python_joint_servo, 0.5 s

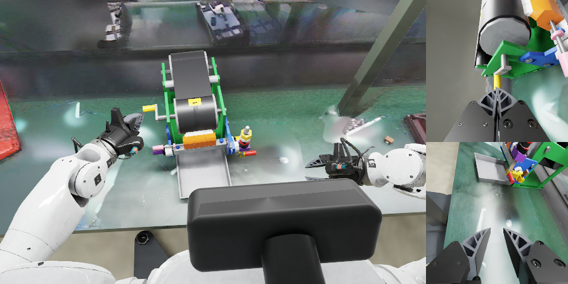R joints -7 -9 -41 -104 24 -10 18, 345 -255 96, 34 57 -75, 94 -13 33, 26. L joints 94 -42 -72 -98 36 -6 -8, 512 228 176, 85 -42 -33, -37 -3 -93, 0. Camera 11 48 872, 50 -3 -87, -5 -100 0
right.servo_j([-0.114, -0.149, -0.707, -1.809, 0.414, -0.166, 0.316])
right.gripper.move(0.026)
left.servo_j([1.641, -0.725, -1.249, -1.711, 0.622, -0.108, -0.136])
left.gripper.move(0.000)

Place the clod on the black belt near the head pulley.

right.servo_j([-0.134, -0.075, -0.678, -1.805, 0.475, -0.189, 0.298])
right.gripper.move(0.027)
